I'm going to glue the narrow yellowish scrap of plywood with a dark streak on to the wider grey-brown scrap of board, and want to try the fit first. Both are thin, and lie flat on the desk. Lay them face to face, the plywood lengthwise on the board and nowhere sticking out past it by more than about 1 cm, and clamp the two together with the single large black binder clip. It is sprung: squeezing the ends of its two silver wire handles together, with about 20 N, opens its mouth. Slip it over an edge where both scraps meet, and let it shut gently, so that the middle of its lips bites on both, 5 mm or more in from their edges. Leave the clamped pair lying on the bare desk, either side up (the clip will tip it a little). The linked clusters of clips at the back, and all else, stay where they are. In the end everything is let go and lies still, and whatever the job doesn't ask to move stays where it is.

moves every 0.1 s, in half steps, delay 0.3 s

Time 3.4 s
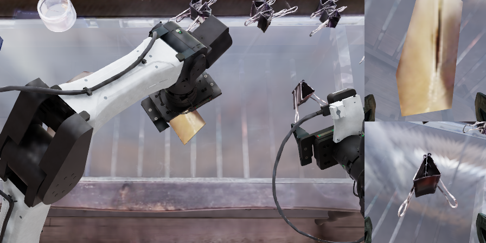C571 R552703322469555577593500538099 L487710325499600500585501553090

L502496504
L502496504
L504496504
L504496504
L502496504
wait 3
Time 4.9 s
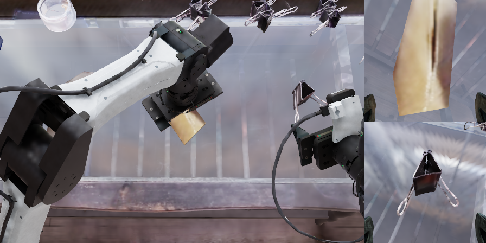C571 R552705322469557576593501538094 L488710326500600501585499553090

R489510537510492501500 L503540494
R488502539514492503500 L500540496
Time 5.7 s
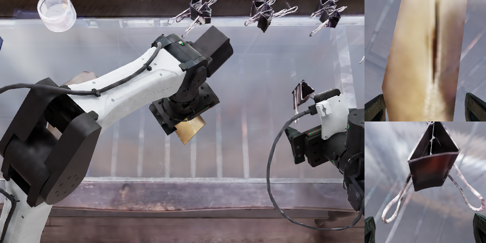C571 R550716325466561572591502541093 L489716325501600502585498553072

R498482520508496501500 L497526492496500502490
R496484518508496501500 L495516493
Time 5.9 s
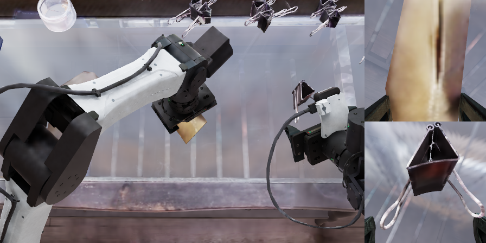C571 R550716326466559573591501541093 L489717325501600502585498553061

R496486518508498501500 L495506493
R499488516506498501500 L489486493498502502490
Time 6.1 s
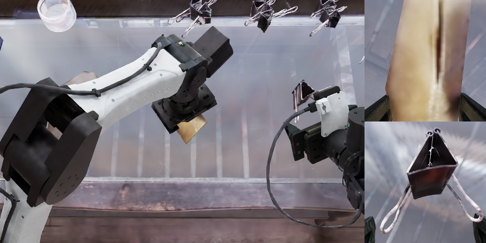C571 R550715327466558574591501542093 L489717325501600502585498553061

R499494510 L484464495498506502490
R500496504 L454454496498522502490
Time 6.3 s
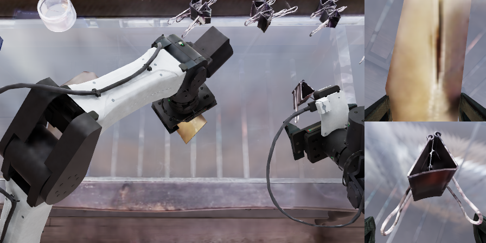C571 R549714327465557574591501542093 L489717325501600502585498553061

L428442497498540502490
L387446504500562500490
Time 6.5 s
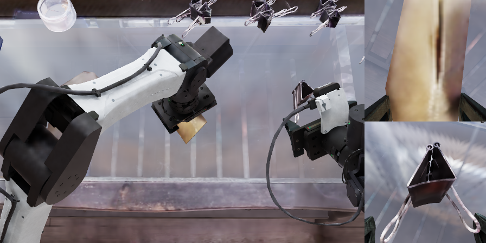C571 R549713329465556575590500543093 L489717325501600502585498553061

L358454513502578500490
L344468514502592500490
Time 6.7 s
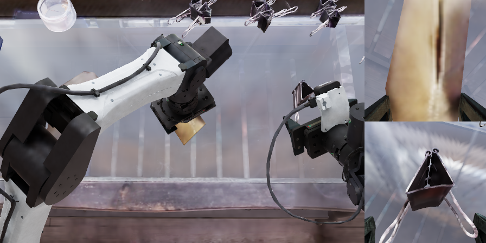C571 R549713329464555575590500543093 L487716324501600500587499549061

L350476518504602498490
L356480521506608497490
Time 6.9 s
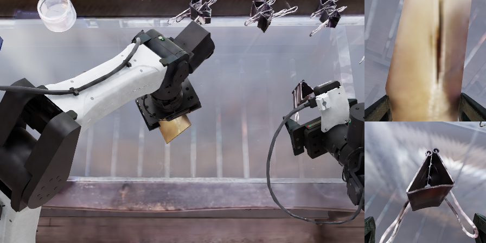C571 R549713329464555575590500543093 L477713324500600499593500538061

L359478523507612495490
L363480524509612495490
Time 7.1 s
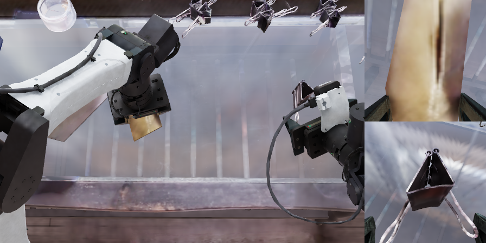C571 R549713329464555575590500543093 L464711325500600497598501520061

L367484524509610495490
L396494517508594497490
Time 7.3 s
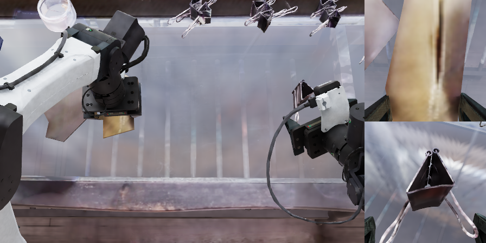C571 R549713329464555575590500543093 L451711326500600495600500498061

L420502515508578497490
L459504512508556499490
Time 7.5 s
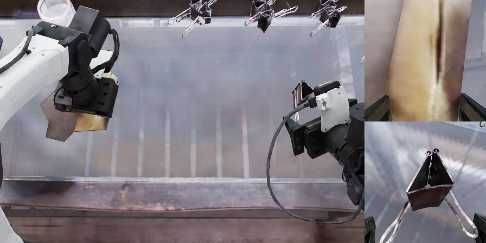C571 R549713329464555575590500543093 L440711328501600495597498475061

L481504512510538499490
L493498511510522499490
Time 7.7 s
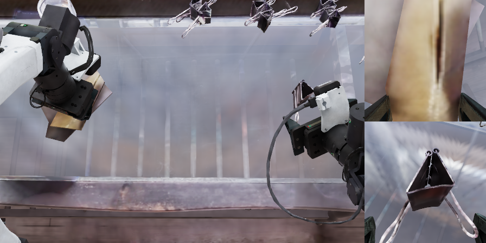C571 R549713329464555575590500543093 L432711329501600495592497460061

L495494510508512499490
L493490507506506499490
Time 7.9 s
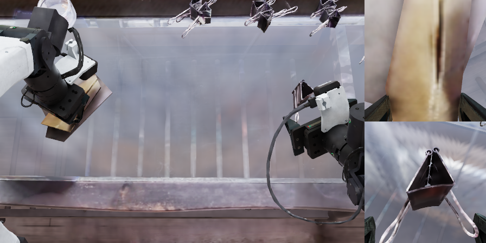C571 R549713329464556575590500543092 L428713330501600495583497445061

L493490507506504501490
L493490507506504501490
